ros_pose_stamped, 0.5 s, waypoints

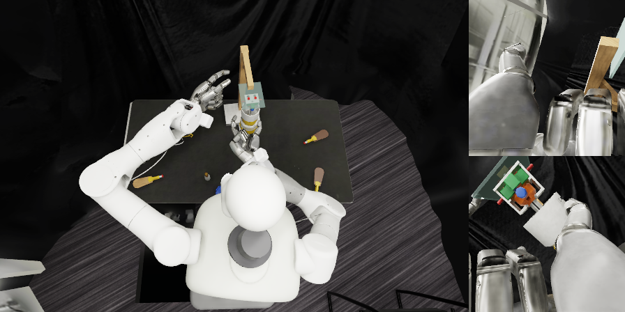R 496 25 367, 88 -16 45, -18 -98 0, 87, tips -54 -52 202, -52 -153 201, -17 -80 100, 3 -81 93, 21 -87 83. L 564 105 515, 29 -91 30, 81 7 -59, 92, tips -49 53 200, -50 162 198, -13 80 100, 8 81 93, 26 87 83. Camera 1 43 1275, 35 2 -94, 9 -100 1
right_pose: {position: {x: 0.4957, y: 0.0246, z: 0.3665}, orientation: {x: 0.524, y: -0.047, z: 0.847, w: 0.077}}
right_gripper: {position: 0.0872}
right_thumb: {thumb_x: -0.0544, thumb_y: -0.0521, thumb_z: 0.2017}
right_index: {index_x: -0.0521, index_y: -0.1534, index_z: 0.2007}
right_middle: {middle_x: -0.0171, middle_y: -0.0799, middle_z: 0.0997}
right_ring: {ring_x: 0.0030, ring_y: -0.0813, ring_z: 0.0934}
right_little: {little_x: 0.0214, little_y: -0.0868, little_z: 0.0828}
left_pose: {position: {x: 0.5643, y: 0.1046, z: 0.5152}, orientation: {x: 0.174, y: 0.567, z: -0.659, w: 0.462}}
left_gripper: {position: 0.0918}
left_thumb: {thumb_x: -0.0490, thumb_y: 0.0532, thumb_z: 0.1996}
left_index: {index_x: -0.0503, index_y: 0.1618, index_z: 0.1980}
left_middle: {middle_x: -0.0125, middle_y: 0.0798, middle_z: 0.1003}
left_ring: {ring_x: 0.0076, ring_y: 0.0811, ring_z: 0.0934}
left_little: {little_x: 0.0256, little_y: 0.0870, little_z: 0.0825}

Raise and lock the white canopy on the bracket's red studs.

right_pose: {position: {x: 0.4987, y: 0.0306, z: 0.3477}, orientation: {x: 0.492, y: -0.083, z: 0.856, w: 0.136}}
right_gripper: {position: 0.0940}
right_thumb: {thumb_x: -0.0552, thumb_y: -0.0500, thumb_z: 0.2012}
right_index: {index_x: -0.0532, index_y: -0.1558, index_z: 0.2001}
left_pose: {position: {x: 0.5644, y: 0.1047, z: 0.5152}, orientation: {x: 0.174, y: 0.567, z: -0.659, w: 0.462}}
left_gripper: {position: 0.0936}
left_thumb: {thumb_x: -0.0488, thumb_y: 0.0536, thumb_z: 0.1997}
left_index: {index_x: -0.0502, index_y: 0.1616, index_z: 0.1981}
left_ring: {ring_x: 0.0075, ring_y: 0.0812, ring_z: 0.0934}
